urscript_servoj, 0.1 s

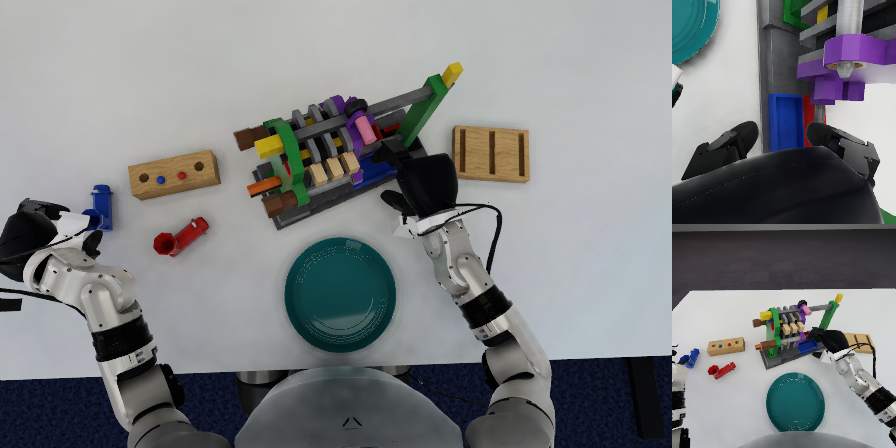R joints -17 -31 34 4 -33 12 -14, 359 -71 53, 34 54 -77, 78 29 55, 47, tips -14 53 126, -16 109 124, -48 41 56. L joints -9 30 17 3 56 51 -22, 288 388 77, 40 -9 -91, 58 80 18, 42, tips 11 51 125, 12 102 132, 47 35 55. Camera 155 15 692, 20 -1 -98, -3 -100 1
servoj([-0.2985, -0.5427, 0.6018, 0.0730, -0.5820, 0.2156, -0.2460]) # right
rq_move(129) # right
set_thumb([-0.014, 0.053, 0.126]) # right
set_index([-0.016, 0.109, 0.124]) # right
set_middle([-0.048, 0.041, 0.056]) # right
servoj([-0.1560, 0.5208, 0.2943, 0.0583, 0.9710, 0.8853, -0.3788]) # left
rq_move(140) # left
set_thumb([0.011, 0.051, 0.125]) # left
set_index([0.012, 0.102, 0.132]) # left
set_middle([0.047, 0.035, 0.055]) # left

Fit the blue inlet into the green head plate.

rq_move(118) # right
set_thumb([-0.014, 0.054, 0.126]) # right
servoj([-0.1685, 0.4949, 0.2959, 0.1032, 0.9607, 0.8620, -0.3287]) # left
rq_move(124) # left
set_index([0.012, 0.101, 0.132]) # left
